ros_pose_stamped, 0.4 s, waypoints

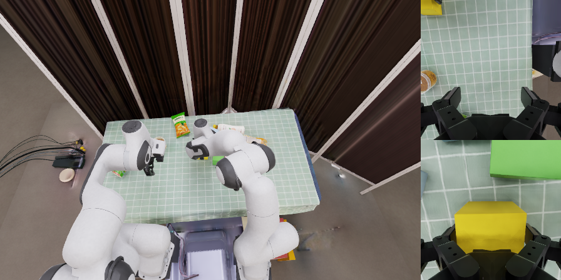R 552 37 38, 0 1 -100, -100 -1 0, 85. L 331 250 310, -1 -1 -100, -100 -1 1, 85. Camera -88 -48 1246, 52 3 -85, 3 -100 -1
right_pose: {position: {x: 0.5516, y: 0.0369, z: 0.0383}, orientation: {x: -0.711, y: 0.704, z: 0.004, w: 0.004}}
right_gripper: {position: 0.0847}
left_pose: {position: {x: 0.3305, y: 0.2504, z: 0.3099}, orientation: {x: 0.710, y: -0.704, z: -0.001, w: 0.006}}
left_gripper: {position: 0.0850}

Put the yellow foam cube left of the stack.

right_pose: {position: {x: 0.5528, y: 0.0369, z: 0.0386}, orientation: {x: -0.710, y: 0.704, z: 0.000, w: 0.002}}
right_gripper: {position: 0.0446}
